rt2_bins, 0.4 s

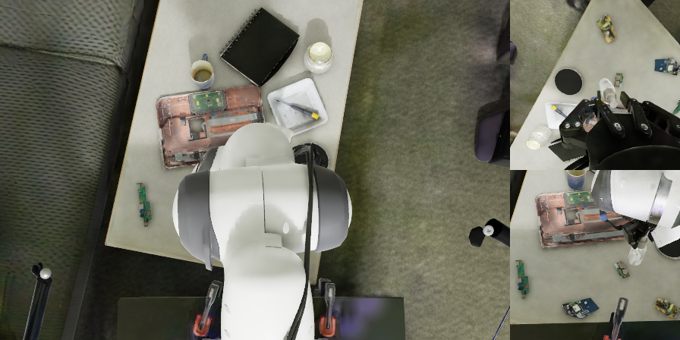R 449 -5 111, -3 -1 -100, -42 91 1, 50. Camera 265 20 1470, 15 0 -99, 0 -100 0

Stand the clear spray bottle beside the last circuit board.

0 128 128 128 128 128 128 110
